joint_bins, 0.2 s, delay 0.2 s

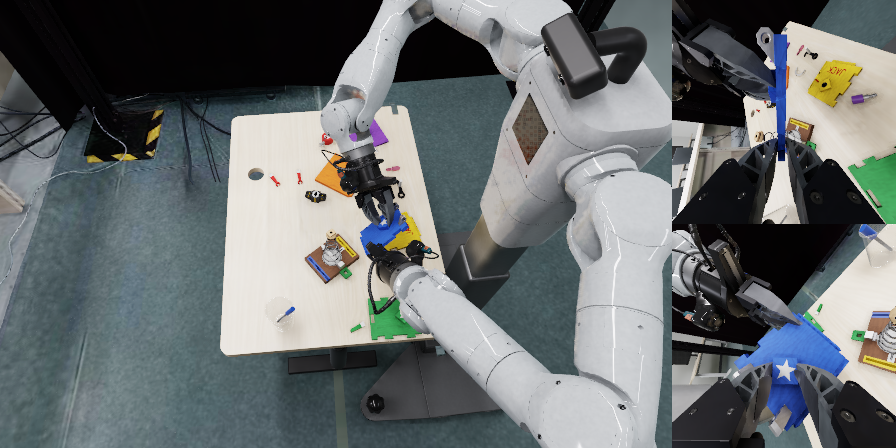R joints -8 -35 -24 -106 97 37 30, 275 -34 204, -27 74 -61, 61 -36 -71, 30. L joints 5 -24 39 -124 5 1 -5, 310 33 184, 28 -74 -62, -61 36 -71, 8. Camera 428 470 1071, -4 -50 -86, -100 9 0

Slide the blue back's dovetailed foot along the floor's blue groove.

128 128 128 128 128 128 128 145 128 128 128 128 128 128 128 0
